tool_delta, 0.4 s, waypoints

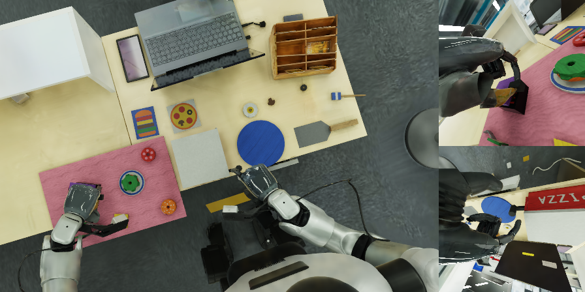R 69 1166 -48, -34 94 7, -53 -25 81, 70, tips 23 94 133, 19 170 137, 2 107 74, -20 110 78, -39 109 74. L -396 1190 -95, -18 98 2, -11 0 -99, 18, tips 56 -116 112, 56 -141 128, 28 -105 68, 7 -114 72, -12 -119 68. Camera 1263, 0 100 6, 100 0 0

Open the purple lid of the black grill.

R500500500500500500503t500501500i500499500 L498499492500499499491
